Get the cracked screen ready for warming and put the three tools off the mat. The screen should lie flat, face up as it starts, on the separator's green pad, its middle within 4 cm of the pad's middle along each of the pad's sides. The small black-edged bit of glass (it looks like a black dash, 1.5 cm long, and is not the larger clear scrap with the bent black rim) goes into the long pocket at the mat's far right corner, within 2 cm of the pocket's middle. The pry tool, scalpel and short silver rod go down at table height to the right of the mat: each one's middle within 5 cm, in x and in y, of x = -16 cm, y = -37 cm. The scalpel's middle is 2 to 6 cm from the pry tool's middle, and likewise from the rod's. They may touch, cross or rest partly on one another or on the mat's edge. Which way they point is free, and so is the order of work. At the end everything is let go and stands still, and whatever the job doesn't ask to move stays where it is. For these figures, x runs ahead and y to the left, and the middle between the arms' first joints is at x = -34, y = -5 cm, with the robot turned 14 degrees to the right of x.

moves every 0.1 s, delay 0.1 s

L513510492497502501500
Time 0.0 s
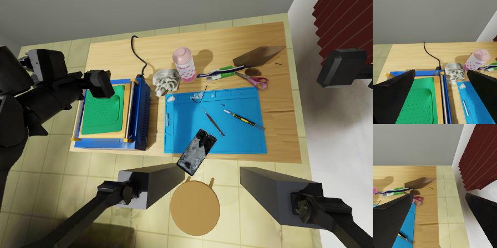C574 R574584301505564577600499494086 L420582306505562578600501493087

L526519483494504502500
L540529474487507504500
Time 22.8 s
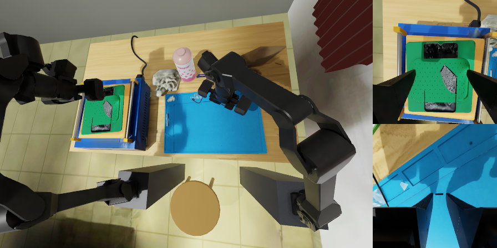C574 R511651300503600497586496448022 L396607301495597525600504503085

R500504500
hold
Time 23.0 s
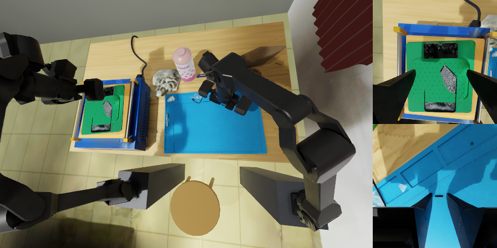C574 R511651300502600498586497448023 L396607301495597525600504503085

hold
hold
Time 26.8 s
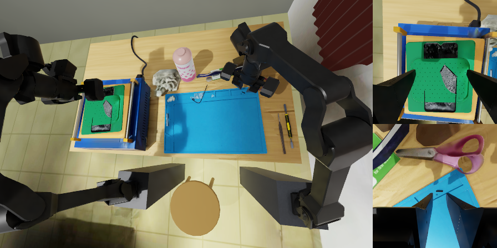C574 R530644312502600497586497450029 L396607301495597525600504503085

R453474485506476504540
R447491483510464506522
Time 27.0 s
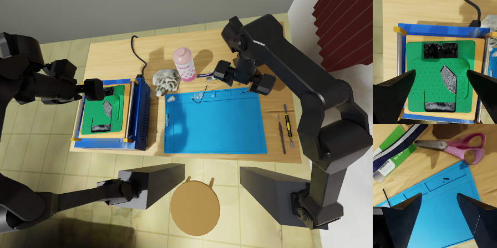C574 R523637310501600499591499458064 L396607301495597525600504503085

R449501484511458507508
R454500485511458507500
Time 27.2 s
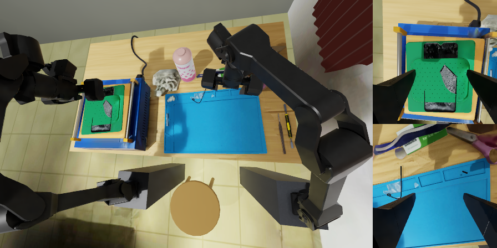C574 R515636308497600504597504477079 L396607301495597525600504503085

R459500487511458507500
R459500487511458506500
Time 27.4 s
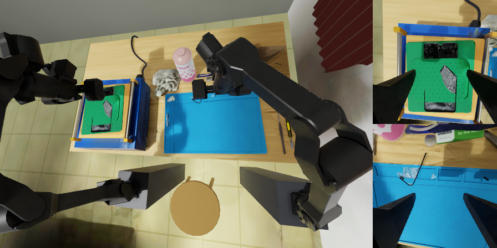C574 R504636304488599510598511514079 L396607301495597525600504503085

R459500487511458506500
R460500487511458507500
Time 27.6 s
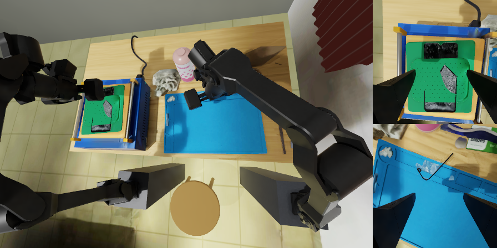C574 R495636302480597513589513543079 L396607301495597525600504503085

R460500486511458507500
R459500486511459507500
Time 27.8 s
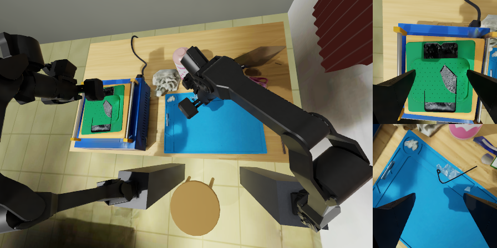C574 R489637300473596512577513562079 L396607301495597525600504503085

R455499485511458507500
R452500484511458507500
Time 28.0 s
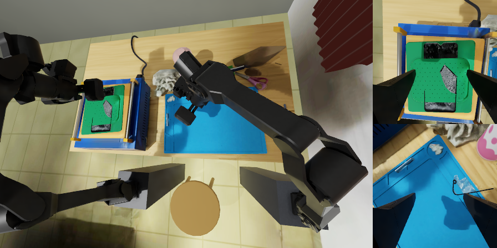C574 R479637297463592509549511587079 L396607301495597525600504503085

R447504482510463506500
R442509480509467505500
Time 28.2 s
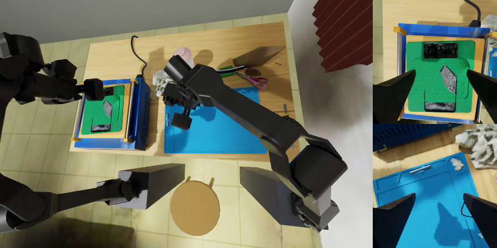C574 R468637294457590504522506597079 L396607301495597525600504503085

R453517484505482503500
R467522489501494501500
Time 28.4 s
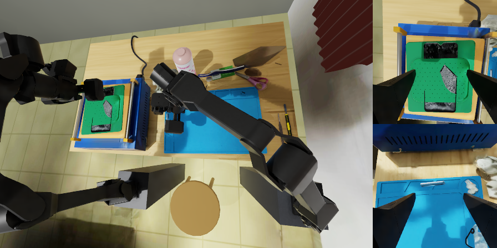C574 R459638291454589500505502600079 L396607301495597525600504503085

R485515496
R495505499
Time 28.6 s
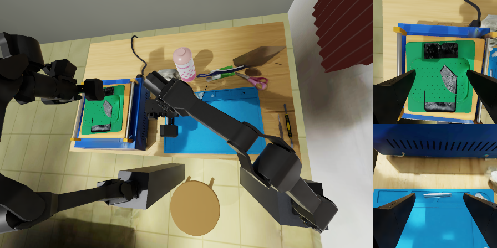C574 R452644288453588498499502600079 L396607301495597525600504503085

hold
hold
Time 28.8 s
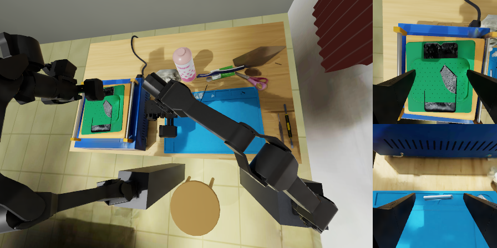C574 R451644288453588498499502600079 L396607301495597525600504503085

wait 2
R500507499500498499500
R499515498501495499500
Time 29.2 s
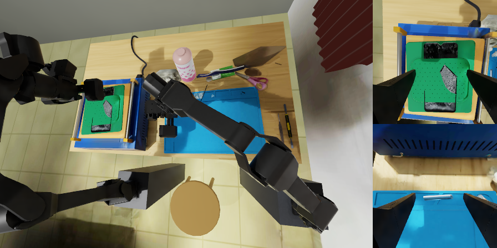C574 R451644288453588498499502600079 L396607301495597525600504503085

R499516499501496499491
R500512499500499500491
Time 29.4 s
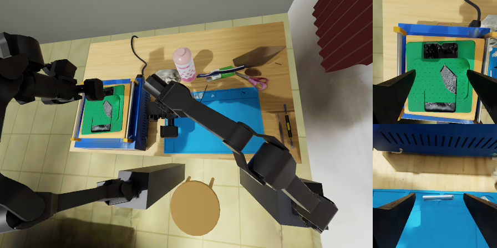C574 R451647288454589497495501600075 L396607301495597525600504503085

R501508500
R500507500
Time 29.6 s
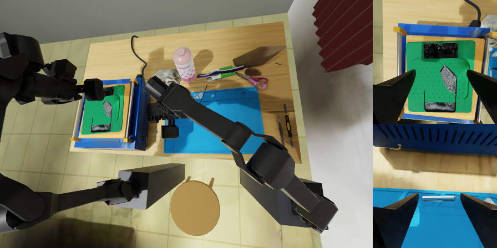C574 R451649288454589497495501600070 L396607301495597525600504503085

R500504500
R500502500
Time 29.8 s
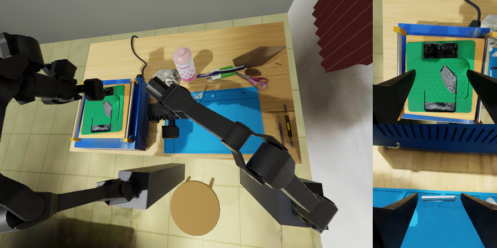C574 R451650288454589497495501600071 L396607301495597525600504503085

hold
hold
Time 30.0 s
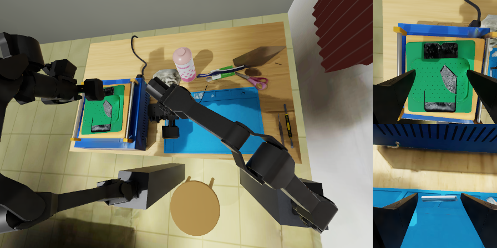C574 R451650288454589497495501600071 L396607301495597525600504503085

R500502500
R501504499
R500504500
R500500500
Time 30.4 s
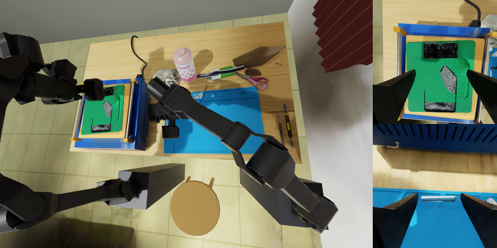C574 R451650288453588497495500600071 L396607301495597525600504503085

hold
hold
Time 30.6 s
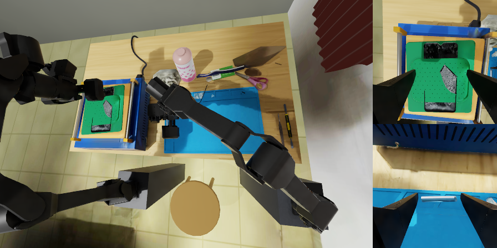C574 R451650288453588497495500600071 L396607301495597525600504503085

hold
hold
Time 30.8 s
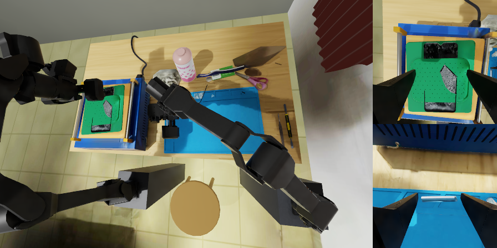C574 R451650288453588497495501600071 L396607301495597525600504503085

hold
R500500500
R500500500500500500476
R500500500500500500476
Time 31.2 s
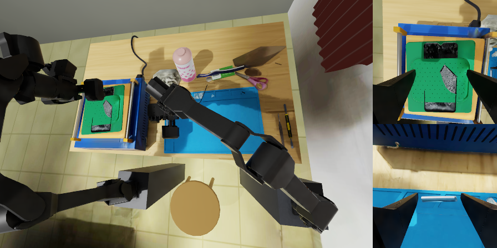C574 R451650288453588497495501600065 L396607301495597525600504503085

R500499500500500500488
R500500500500500500491
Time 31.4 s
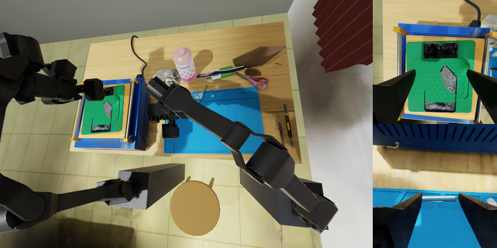C574 R451650288453588497495501600057 L396607301495597525600504503085

R500499500501500501491
R500500500500500500491
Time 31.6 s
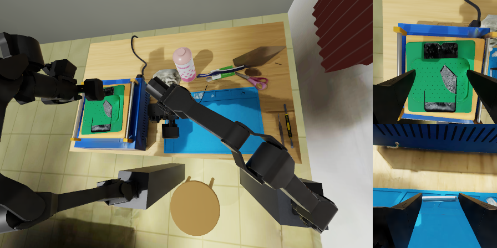C574 R451650288453588497495501600057 L396607301495597525600504503085

hold
hold
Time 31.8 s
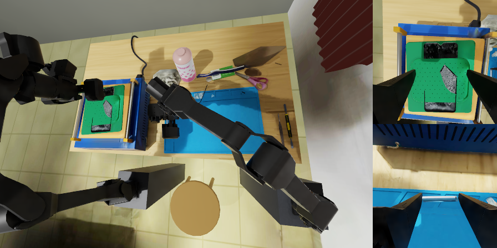C574 R451650288453588497495500600057 L396607301495597525600504503085

hold
hold
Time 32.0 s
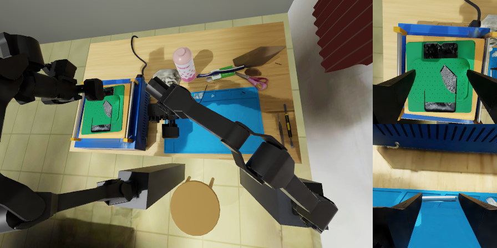C574 R451650288454589497495501600057 L396607301495597525600504503085

R501487500
R502474500
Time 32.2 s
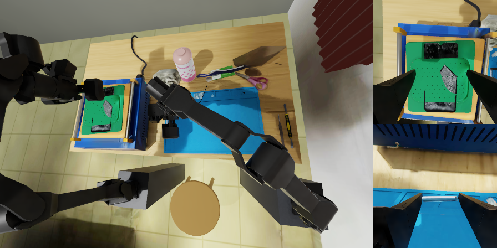C574 R451650288454589497495501600057 L396607301495597525600504503085

R522469499
R543472497
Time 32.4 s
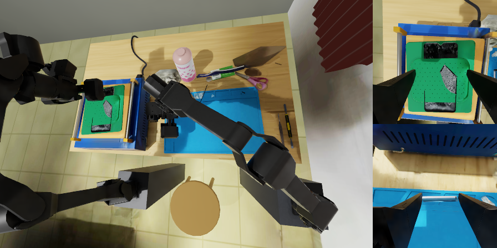C574 R452644288454589497495501600057 L396607301495597525600504503085

R561486496501500496490
R567496495501500492490
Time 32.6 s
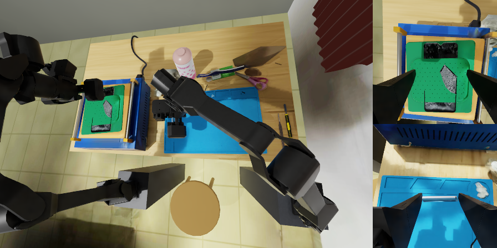C574 R462640287455589497495501600057 L396607301495597525600504503085

R569500493501501488490
R569500493501501486490
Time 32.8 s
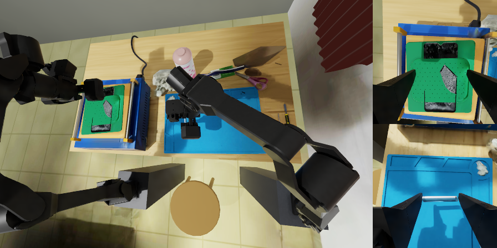C574 R476639285460592497495501600056 L396607301495597525600504503085

R570499494501501484490
R571500494501501484490
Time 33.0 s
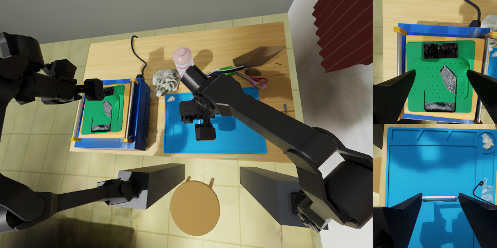C574 R490639284470595498496501600056 L396607301495597525600504503085

R571500494501501484490
R570500494501500484490
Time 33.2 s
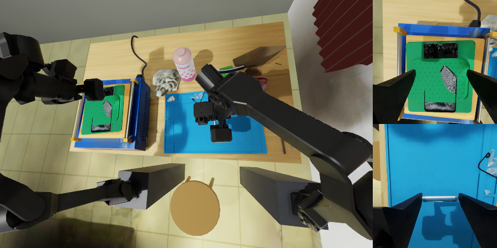C574 R504639282481598498497502600056 L396607301495597525600504503085

R570500494501500485490
R570500494501501487490
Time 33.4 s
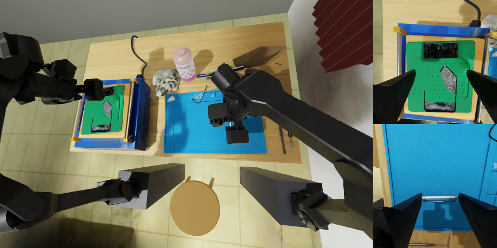C574 R515639281489599498497502600056 L396607301495597525600504503085

R569501494500501492490
R569501494500500495490
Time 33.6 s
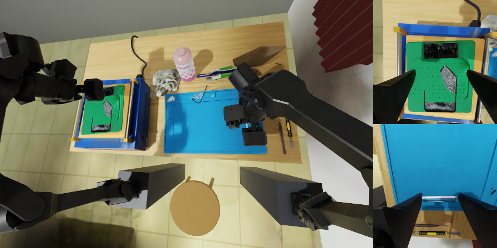C574 R533639279500600498498502600056 L396607301495597525600504503085

R553516495
R538530497
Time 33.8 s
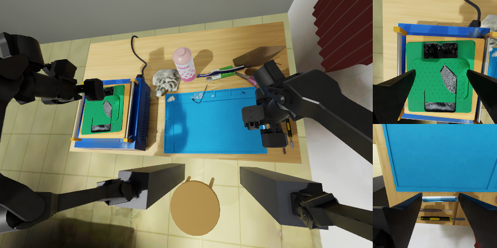C574 R543639278502600497498503600056 L396607301495597525600504503085

R518531499
R506525500
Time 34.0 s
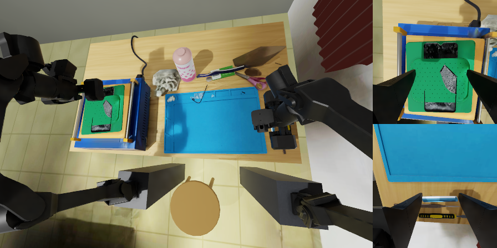C574 R552646277503600498497502600056 L396607301495597525600504503085

R499514501
R500507501
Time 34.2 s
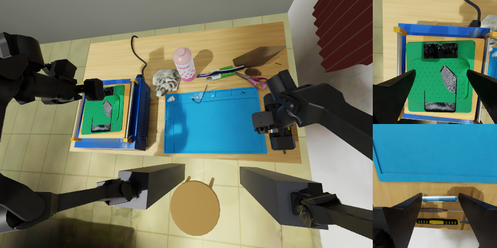C574 R553650277503600498497502600056 L396607301495597525600504503085

hold
hold
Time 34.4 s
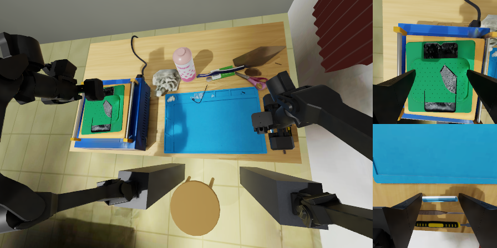C574 R553651277503600499497502600056 L396607301495597525600504503085

hold
hold
R500500500500500500518
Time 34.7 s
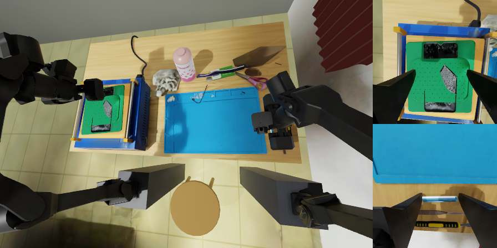C574 R553651277503600499497502600056 L396607301495597525600504503085

R500499500500500500518
R500487499500500500513
